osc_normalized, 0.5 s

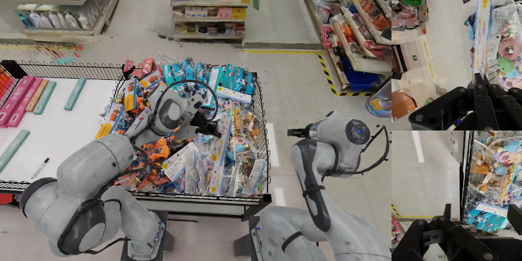R 351 -367 546, 49 0 -87, -1 100 -1, 75. L 335 -23 528, -12 -74 -66, 22 63 -75, 2. Camera -129 46 1343, 51 3 -86, 5 -100 -1

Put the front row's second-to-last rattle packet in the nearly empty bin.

[0.000, 0.000, 0.000, 0.000, 0.000, 0.000, -0.68, 0.078, 0.445, 0.093, 0.005, -0.014, 0.319, 1.00]
